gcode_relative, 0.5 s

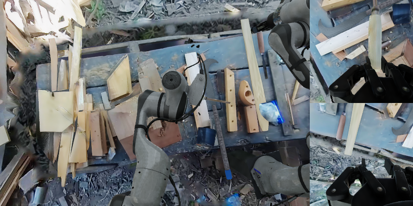R 732 -432 292, 14 10 -98, -17 98 7, 52. L 526 -4 259, -10 -21 -97, -88 47 -1, 29. Camera 450 156 1424, 6 -1 -100, -26 -97 0

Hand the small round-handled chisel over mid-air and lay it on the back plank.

T1 G91 G1 X-75.3 Y110.7 Z25.4 A2.0 B-6.3 C17.0 S58.1
T2 G91 G1 X-0.2 Y0.1 Z0.3 A0.0 B0.0 C0.0 S0.0
